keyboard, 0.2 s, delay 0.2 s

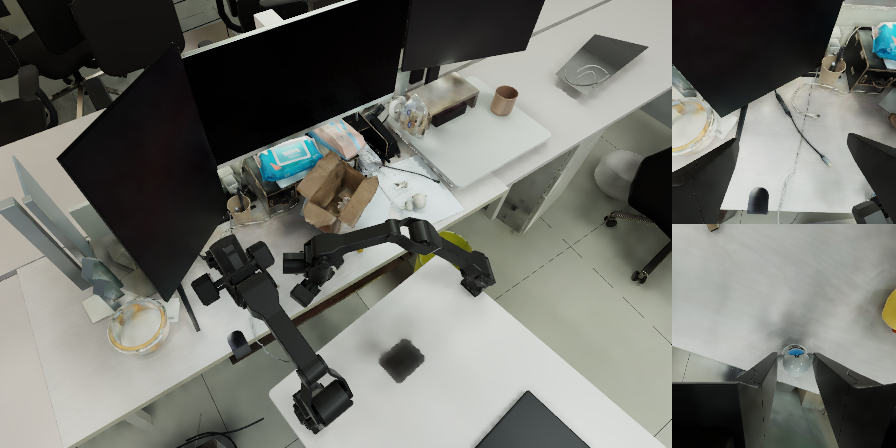R -60 1200 612, -11 99 11, 60 -2 80, 27. L -262 930 527, -45 66 60, 80 -2 61, 85. Camera 1230, 0 82 57, 100 0 0

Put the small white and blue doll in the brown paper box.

R> x11
